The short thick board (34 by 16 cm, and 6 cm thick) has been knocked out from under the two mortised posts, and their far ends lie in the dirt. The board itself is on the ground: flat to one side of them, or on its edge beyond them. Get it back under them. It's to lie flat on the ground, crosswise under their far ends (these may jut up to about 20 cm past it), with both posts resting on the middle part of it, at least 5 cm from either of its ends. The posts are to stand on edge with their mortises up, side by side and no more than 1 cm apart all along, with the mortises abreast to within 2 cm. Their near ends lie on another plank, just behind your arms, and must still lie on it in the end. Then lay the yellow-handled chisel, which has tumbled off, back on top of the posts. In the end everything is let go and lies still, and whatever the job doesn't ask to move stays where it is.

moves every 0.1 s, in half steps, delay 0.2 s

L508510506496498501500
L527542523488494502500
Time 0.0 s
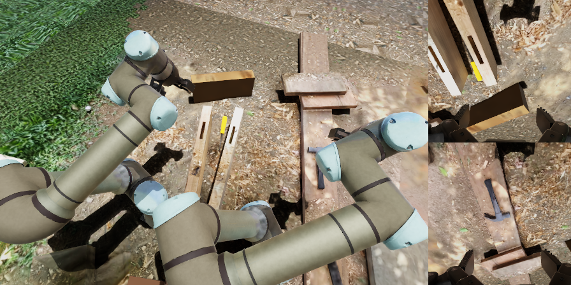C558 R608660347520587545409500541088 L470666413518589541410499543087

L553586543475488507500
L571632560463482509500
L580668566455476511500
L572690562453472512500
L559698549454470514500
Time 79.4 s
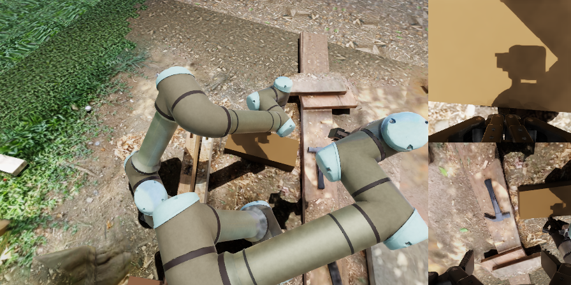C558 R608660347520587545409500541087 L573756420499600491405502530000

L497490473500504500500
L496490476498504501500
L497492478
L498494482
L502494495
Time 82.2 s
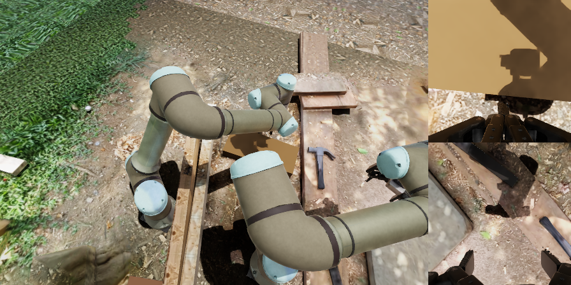C558 R647702323500600500435500576087 L572747415499600491406502534000

hold
L455474518502496499500
L352424549503486501500
L258384564503476501500
L322418542501482502500
L379450518500488500500
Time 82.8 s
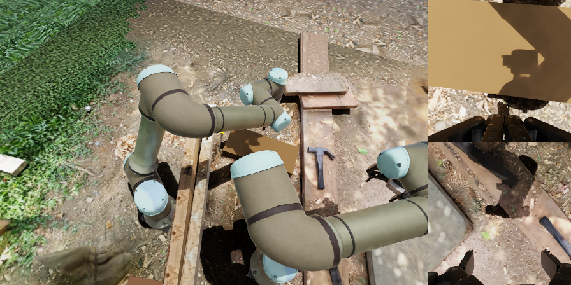C558 R647702323500600500435500576087 L557739420499600492404501529000

L455486505
L463488504
hold
hold
hold
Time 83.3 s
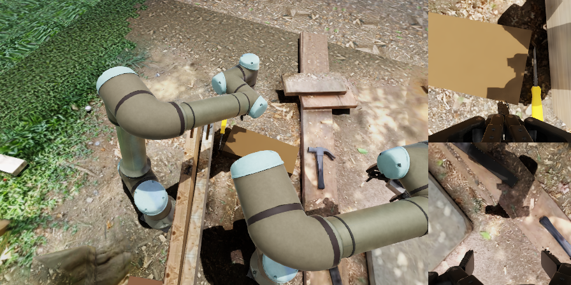C558 R647702323500600500435500576087 L535730424499600492402501522000

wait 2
L453496518500496500500
L350488550501486502500
L257482563501476502500
L275484546503476501500
L379492516502488499500
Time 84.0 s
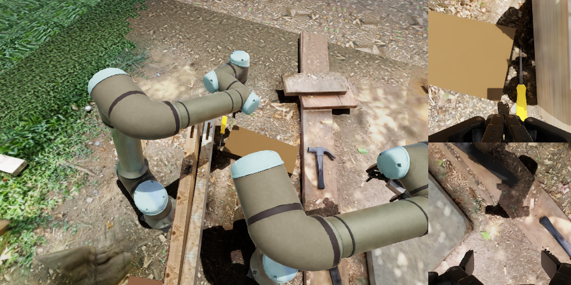C558 R647702323500600500435500576087 L519729429499600492401500517000

L467498503
hold
hold
hold
L500500500500500500540
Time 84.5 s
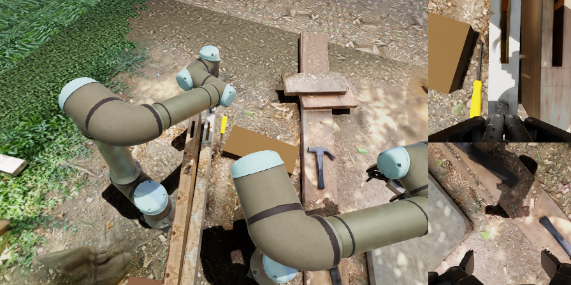C558 R647702323500600500435500576087 L498727433500600493400500510000

L500500500500500500540
L500500500500500500540
L500500500500500500540
L500500500500500500540
L500500500500500500532
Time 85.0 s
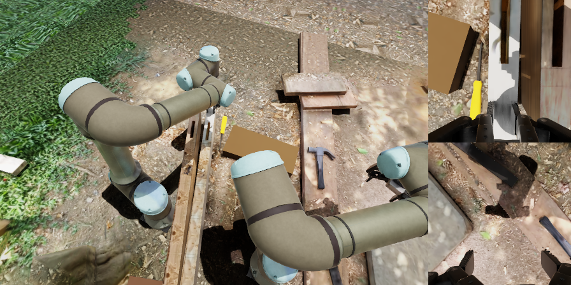C558 R647702323500600500435500576087 L498727433500600493400500510032

L500500500500500500520
L500500500500500500507
hold
hold
hold
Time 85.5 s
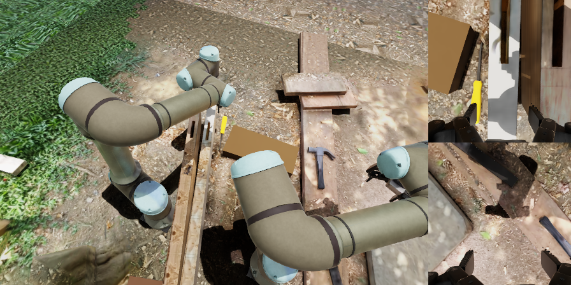C558 R647702323500600500435500576087 L498727433500600493400500510071

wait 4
L501502502
hold
L501504502
L503504501
L503516501
L501528502
L500532500
L500532500
L499532498
L500532500
L500522500
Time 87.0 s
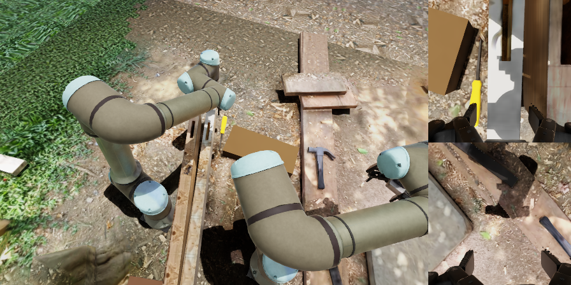C558 R647702323500600500435500576087 L498733434500600493400500510071

L500516500
L499508498
L500506500
L500502500498500501460
L500502500498500501460
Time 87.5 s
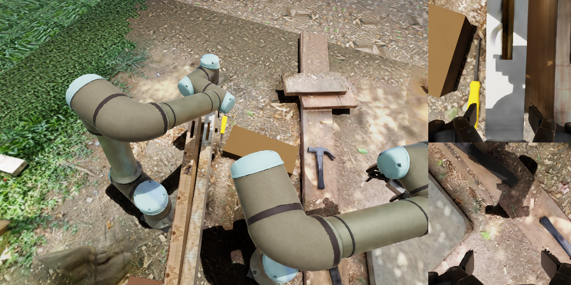C558 R647702323500600500435500576087 L498737434500600493400500510071

L500500500500500500460
L500500500500500500460
L500500500500500500460
L502500499500500500460
L502500499500500500460
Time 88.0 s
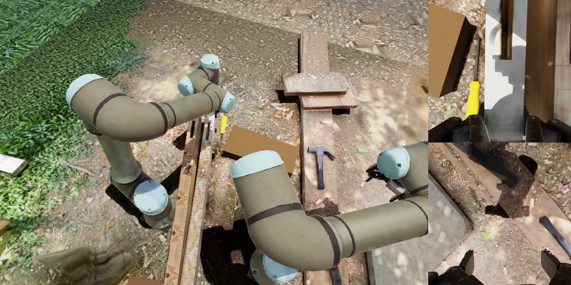C558 R647702323500600500435500576087 L498737434499600492400500509044

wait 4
L500494500
L502488499502500499490
L501478497504500501490
L501468497506500500490
L499464496
L499464496506500498490
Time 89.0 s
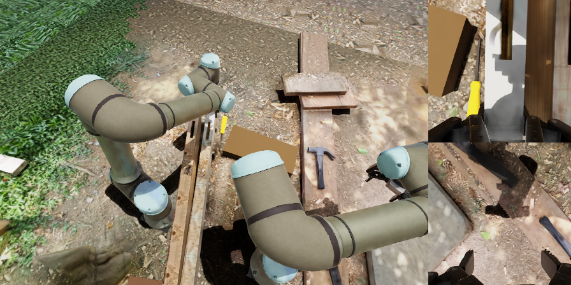C558 R647702323500600500435500576087 L498735433499600494400500509044

L501464496
L499464496506500500490
L499464496504500501490
L499474498
L501474497504500499490
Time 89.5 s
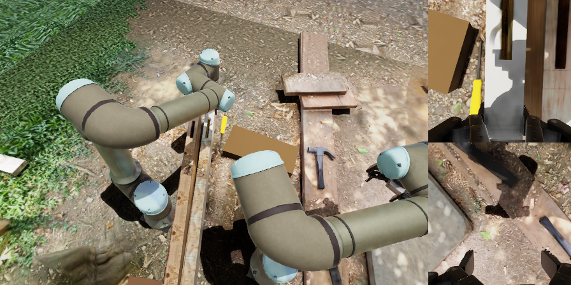C558 R647702323500600500435500576087 L498728432499600497400500509044

L501470497506500498490
L501462496506500498490
L499464496506500500490
L501464496
L501462497506500500490
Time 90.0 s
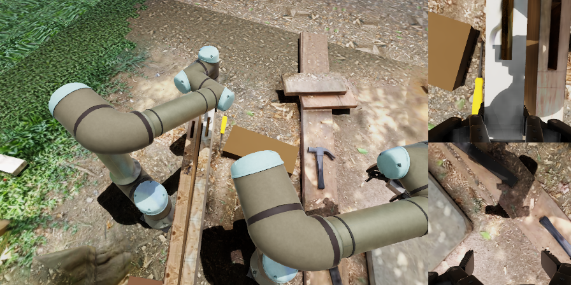C558 R647702323500600500435500576087 L498722431500600501400500509044

L501462497
L499470498
L500482500
L501492502
L501494502
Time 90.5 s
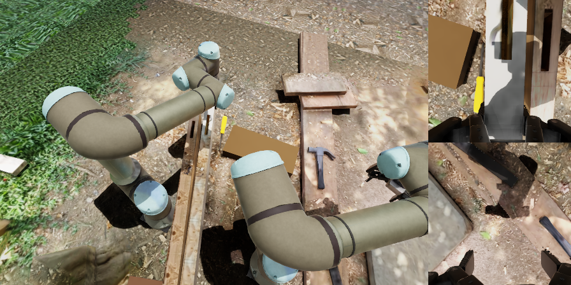C558 R647702323500600500435500576087 L497715430500600503400499509044

L501494502
L501496502
L501498504
hold
hold
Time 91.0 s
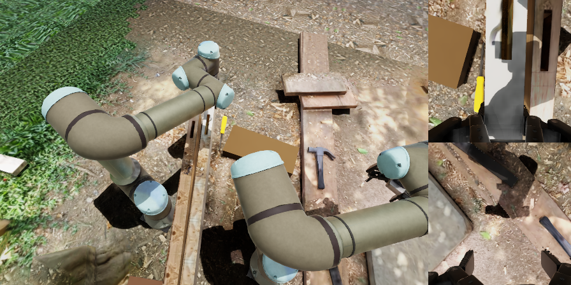C558 R647702323500600500435500576087 L497715430500600503400499509044

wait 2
L504500499
L510500499502502499490
L520500497
L528502497500504500490
L532502495498504501490
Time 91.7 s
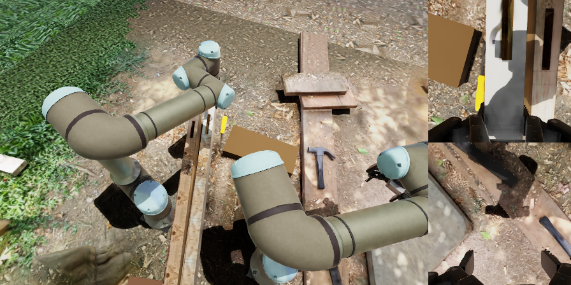C558 R647702323500600500435500576087 L499714431500600504400500510044

L534502495498506501490
L533502493
L533502493500506500490
L533504493
L525504493
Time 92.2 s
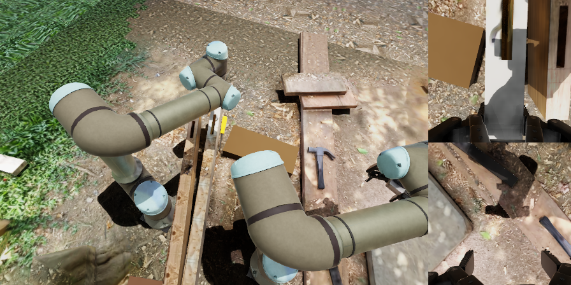C558 R647702323500600500435500576087 L506714430500600504401500513044

L525502493498504501490
L525502493
L533502491498506501490
L533502491
L533502491500506500490
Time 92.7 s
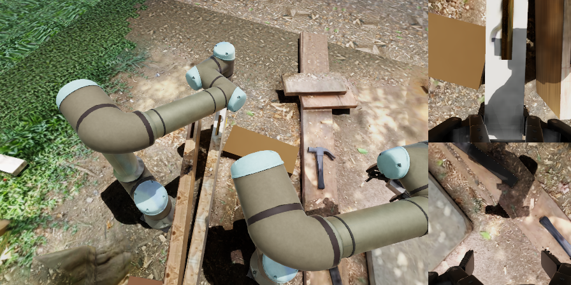C558 R647702323500600500435500576087 L512715429500600504401500516044

L531504491
L531504491500506500490
L525502492
L525502492
L526502491498504501490
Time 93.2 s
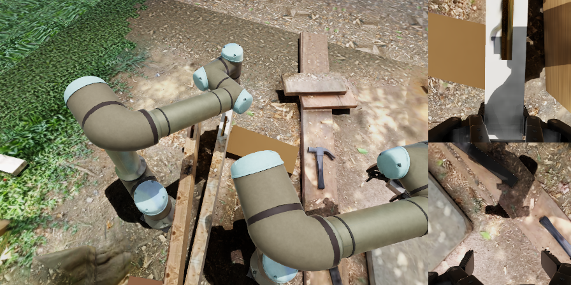C558 R647702323500600500435500576087 L519715428501600505402500520044

L533504491
L532502489498506501490
L532502489
L532502489498506501490
L532504489
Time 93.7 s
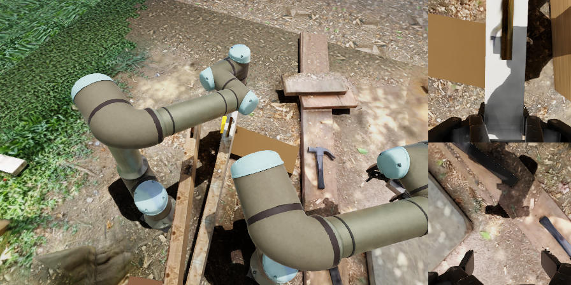C558 R647702323500600500435500576087 L526715426501600504403500523044

L525502492
L525502492500504500490
L524502490
L532502489500506500490
L531502487
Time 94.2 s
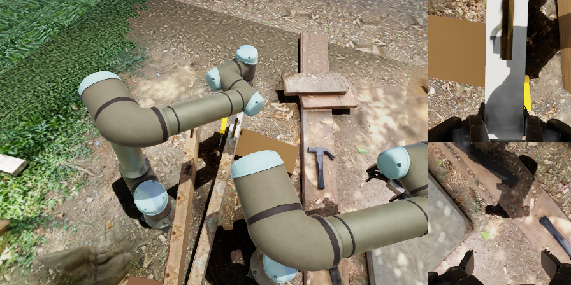C558 R647702323500600500435500576087 L532715425501600504403500525044

L532504489498506501490
L530502488
L531502487498506501490
L524502490
L524504490
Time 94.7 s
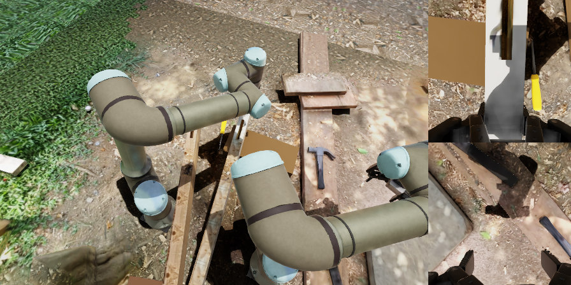C558 R647702323500600500435500576087 L539715423501600504404500529044

L524502490498504501490
L531502487
L531502487498506501490
L531502487
L531502487500506500490
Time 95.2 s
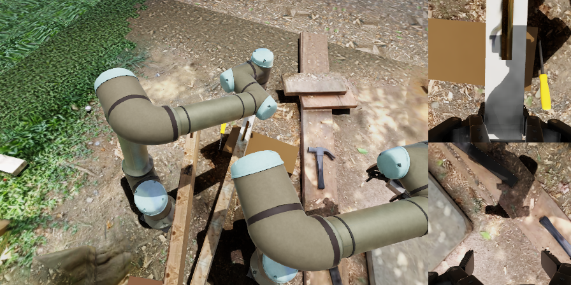C558 R647702323500600500435500576087 L546716421501600503405500532044

L531502487
L524502490
L522508490498504501490
L520514491
L528518488496504501490
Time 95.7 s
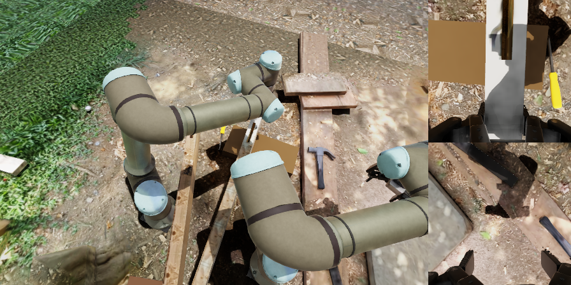C558 R647702323500600500435500576087 L552716419501600504406500535044

L528516488496504501490
L528518488
L526518489498504501490
L524516490
L514514493498504501490
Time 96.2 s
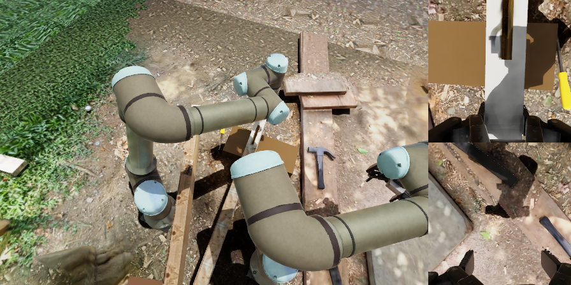C558 R647702323500600500435500576087 L558719417501600502407500537044

L507514496
L501512497496502501490
L499512498
L499508498498500501524
L499504498498500501524
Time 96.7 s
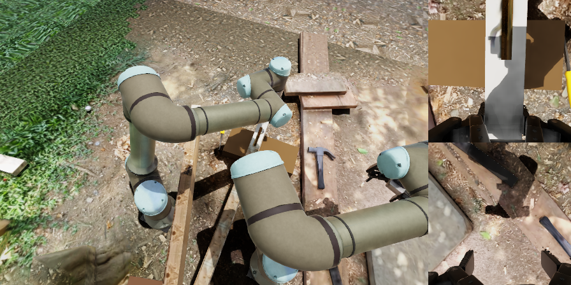C558 R647702323500600500435500576087 L561722416501600501408500539044

L499504498498500501524
L497506497499500503519
L496506495499500503506
L496506495
L497506497
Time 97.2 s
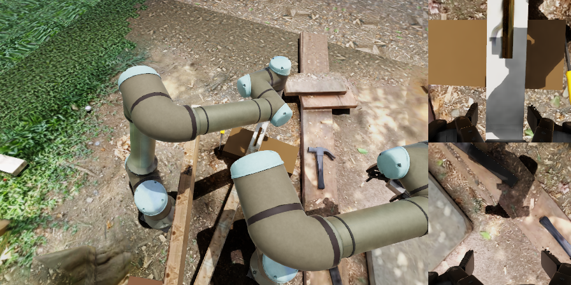C558 R647702323500600500435500576087 L561722417501600501408501539067

L499504498
hold
hold
hold
hold
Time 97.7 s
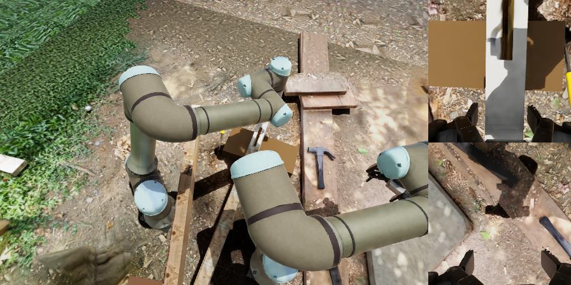C558 R647702323500600500435500576087 L561723416500600500408500539067

L500488500
L500476500
L500464500
L500468500
L503468501
L503468501
L503462501
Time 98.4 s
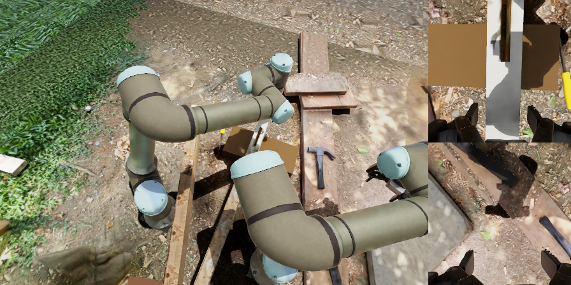C558 R647702323500600500435500576087 L560718416500600500408500539067

L500468500
L502468499
L500468500
L503462501
L501468502
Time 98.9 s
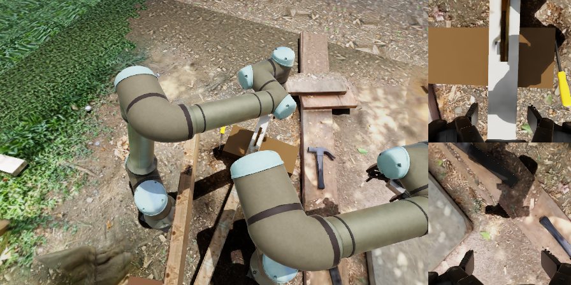C558 R647702323500600500435500576087 L560712416500600500408500539067

L501480502
L500492500
L501496502
L501496502
L501496502
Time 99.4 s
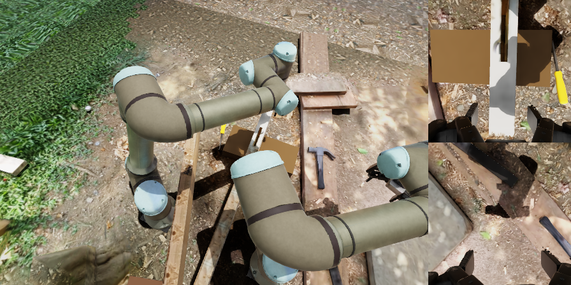C558 R647702323500600500435500576087 L561707416500600500408500539067

L501496502
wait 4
L479504512500498500500
L419518543498490501500
L336540576497480503500
L261558591493472504500
L217568576492468503500
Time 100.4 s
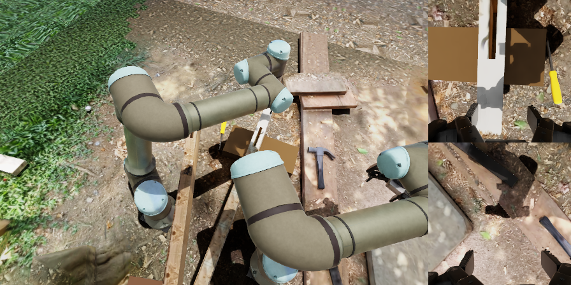C558 R647702323500600500435500576087 L552709421500600500406500535067

L208572548492466501500
L230568515492468501500
L281558491494474500500
L361538484496484499500
L439520489498494501500
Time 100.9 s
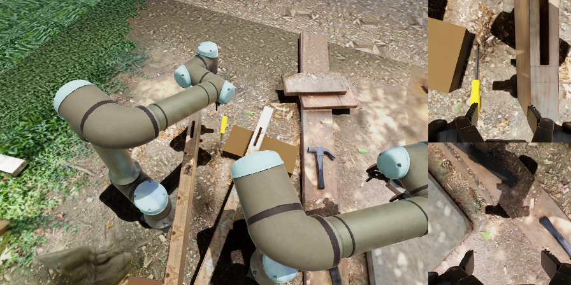C558 R647702323500600500435500576087 L491724433499600493401500511067

L486506496
hold
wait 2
L499514498500500500505
L499526498500500500505
L500534500
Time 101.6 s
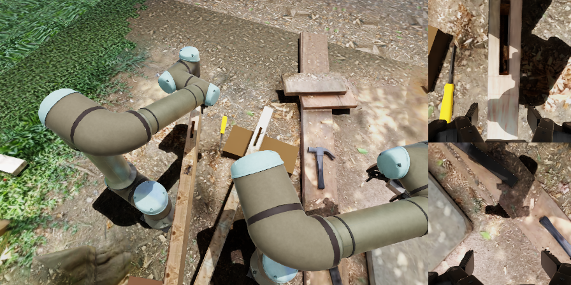C558 R647702323500600500435500576087 L478727432499600492400500507067

L500522500
L500524500
L499528498
L499536498
L501522497
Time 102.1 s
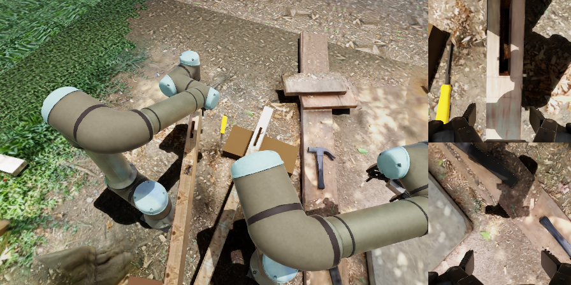C558 R647702323500600500435500576087 L478733432499600492400500507072

L502514499
L502510499
L500510500
L499506498
L499502498500500500460
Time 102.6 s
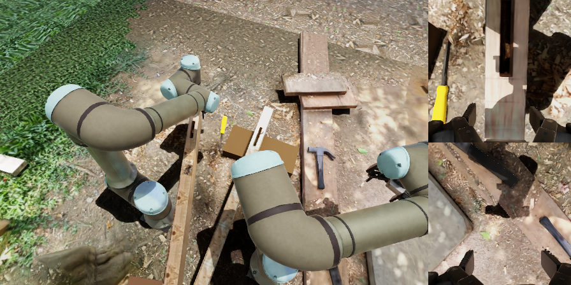C558 R647702323500600500435500576087 L478737431499600492400500507072

L499502498500500500460
L500500500500500500460
L500500500500500500460
L500500500500500500460
L500500500500500500460
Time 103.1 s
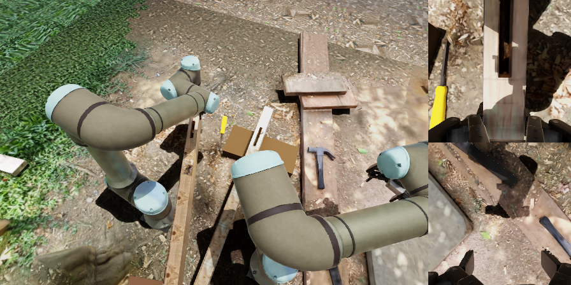C558 R647702323500600500435500576087 L478737431499600492400500507046

L500500500500500500460
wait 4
L500494500
L502488499
L501476497502500499490
L501468497506500498490
L499464496506500500490
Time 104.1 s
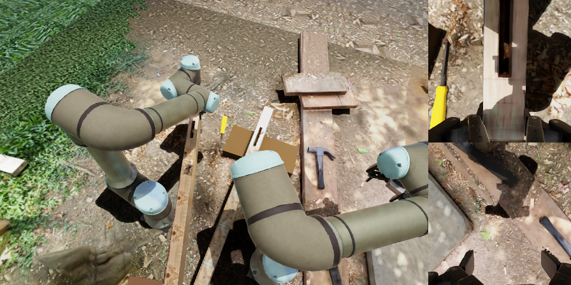C558 R647702323500600500435500576087 L478736431499600492400500507046

L499466496506500500490
L499466496506500500490
L501466497
L499466498506500500490
L499474498
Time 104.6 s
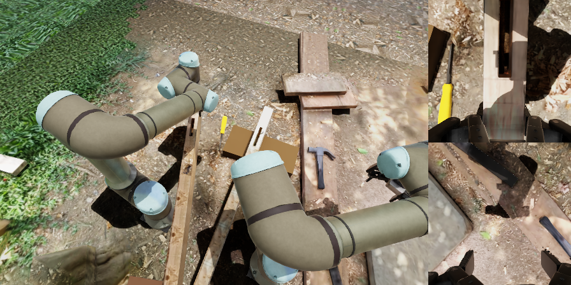C558 R647702323500600500435500576087 L478729430500600497400500507046

L499472498
L499472498504500501490
L501464496
L501464496506500500490
L501464496506500498490
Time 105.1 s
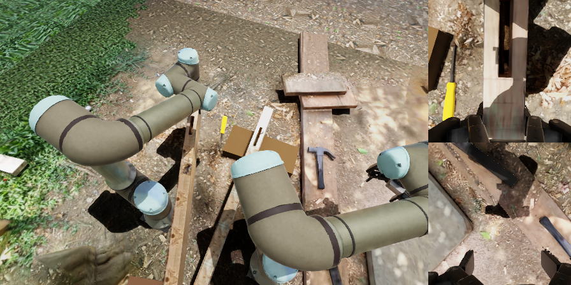C558 R647702323500600500435500576087 L478723429500600500400500507046

L501464496506500498490
L499464496506500498490
L499474498
L500486500
L501494502
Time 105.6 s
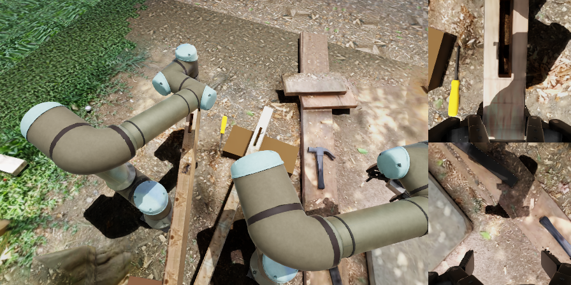C558 R647702323500600500435500576087 L478716428500600503400500507046

L501494502
L501496502
L501496502
L501498502
L501498502
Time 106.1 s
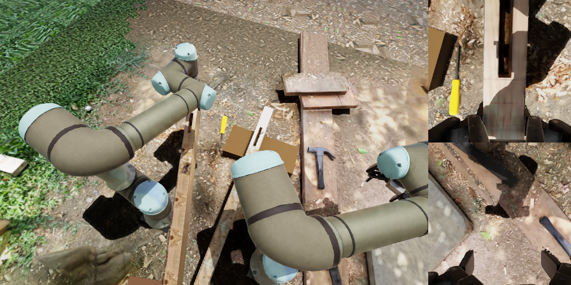C558 R647702323500600500435500576087 L478715428501600504400500507046

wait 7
L507498502
L511498502
L522498501500502500490
L527502499
L533502497500504500490
L533502497500504500490
L533502497498506501490
L533502497
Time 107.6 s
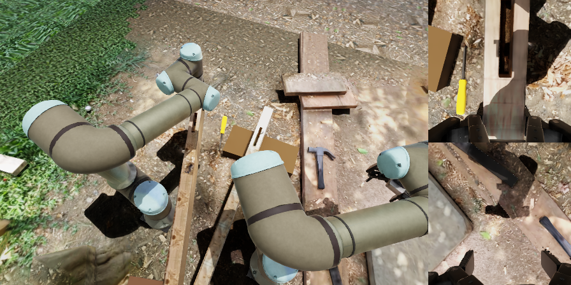C558 R647702323500600500435500576087 L484714428501600504400500509046

L529502498501504502490
L528502497501504502490
L530502496
L532502495498504501490
L532502495500504500490
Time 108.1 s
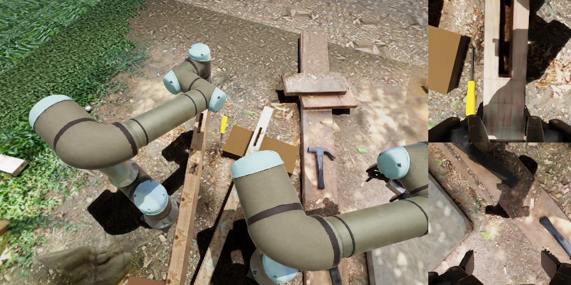C558 R647702323500600500435500576087 L491714427500600504401500512046

L532502493500506500490
L532502493
L530504494498504501490
L530504494498504501490
L530504494
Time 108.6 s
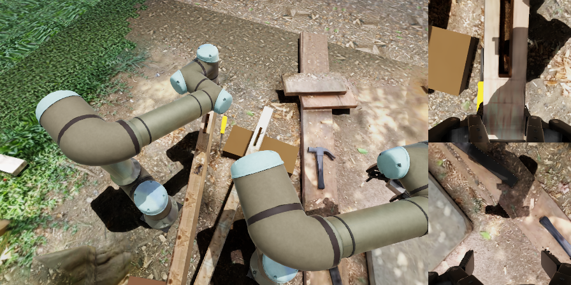C558 R647702323500600500435500576087 L498714426501600505401500516046

L532502493500504500490
L532504493498504501490
L533502493498506501490
L532502493
L530502494500504500490
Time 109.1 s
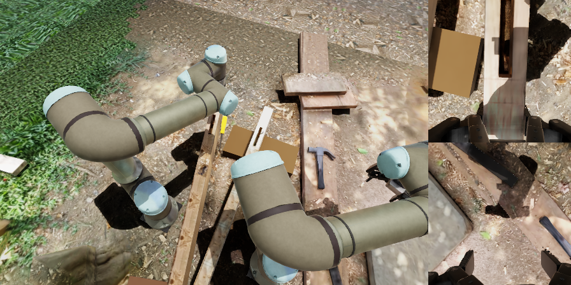C558 R647702323500600500435500576087 L505715425501600504402500519046

L527502493500504500490
L531502491
L531502491500504500490
L533504493500504500490
L532504493500506500490
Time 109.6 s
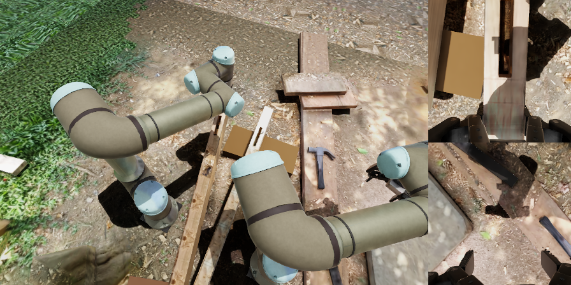C558 R647702323500600500435500576087 L512715423501600504403500522046

L533502493
L529502492498504501490
L529500492498504501490
L529502492
L531502491500504500490
